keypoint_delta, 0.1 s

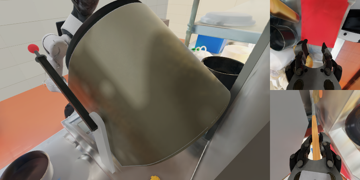R -95 589 574, 92 31 -25, -25 94 25, 23. L 108 468 1057, -3 88 -47, -88 20 44, 45. Camera 846, 0 60 80, 100 0 0

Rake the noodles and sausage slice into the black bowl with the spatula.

R470497523494524507505481496 L500500500496501502504500498
